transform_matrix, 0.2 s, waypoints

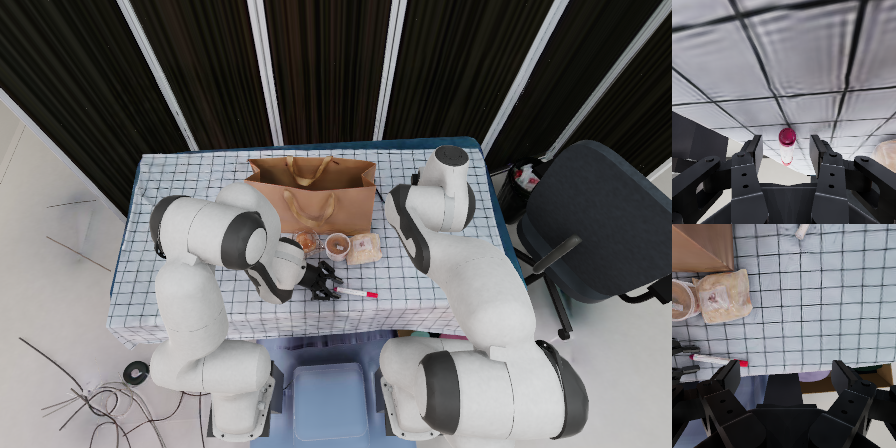R 374 -264 280, 0 0 -100, -3 -100 0, 81. L 287 -29 21, -14 -78 -61, 99 -17 0, 42. Camera -128 -19 1227, 48 -1 -88, 0 -100 0
right matrix: 1.000 -0.026 0.001 0.374 -0.026 -1.000 -0.001 -0.264 0.001 0.001 -1.000 0.280; gripper: 0.081
left matrix: 0.103 0.985 -0.139 0.287 0.604 -0.172 -0.778 -0.029 -0.790 -0.004 -0.612 0.021; gripper: 0.042

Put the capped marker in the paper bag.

right matrix: 1.000 -0.027 0.002 0.374 -0.027 -1.000 -0.002 -0.264 0.002 0.002 -1.000 0.280
left matrix: 0.103 0.985 -0.138 0.288 0.604 -0.172 -0.778 -0.028 -0.790 -0.003 -0.613 0.022; gripper: 0.002
